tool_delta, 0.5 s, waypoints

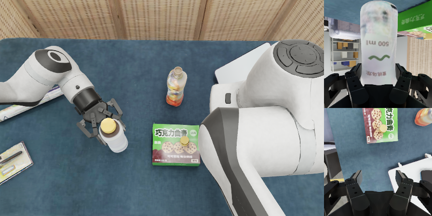R 184 582 179, 2 100 1, 12 -1 99, 62. L -145 713 209, 63 19 -76, 77 1 64, 60. Camera 863, 1 92 38, 100 -1 0

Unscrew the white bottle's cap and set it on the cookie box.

R665497490501503541512 L528501503500499501461
